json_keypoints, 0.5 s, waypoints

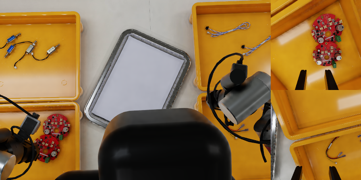R 252 -264 135, 7 -6 -100, -25 -97 4, 42. L 153 334 112, 29 -16 -94, -48 -88 1, 30. Camera 141 9 1105, 16 -1 -99, -4 -100 0
{"right": {"points": [243.2, -256.7, 254.4, 259.7, -234.2, 133.6, 244.3, -294.6, 136.4]}, "left": {"points": [119.0, 353.4, 225.3, 141.4, 311.7, 112.3, 165.3, 355.5, 111.8]}}

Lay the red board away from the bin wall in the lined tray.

{"right": {"points": [267.9, -137.2, 218.9, 296.2, -117.8, 99.7, 268.0, -173.5, 100.3]}, "left": {"points": [96.7, 355.0, 190.7, 117.8, 311.8, 78.0, 144.8, 353.3, 78.0]}}
